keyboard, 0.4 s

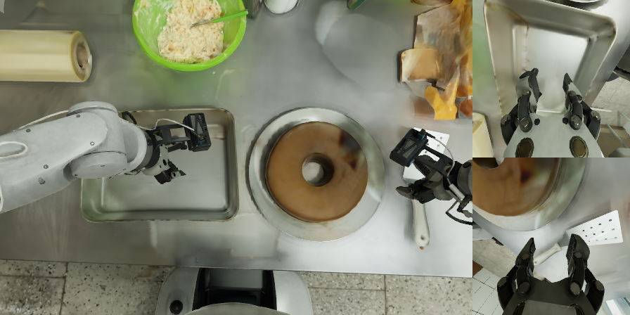R 375 721 86, -25 96 14, 68 7 73, 65. L -128 714 123, 33 94 4, 25 -5 -97, 44. Camera 822, 0 98 18, 100 0 0

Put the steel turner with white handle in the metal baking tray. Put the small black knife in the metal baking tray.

R> d29 f2 s32 k5 e27 l5 x1 L> a111 r2 s2 k2 q8 j4 x1
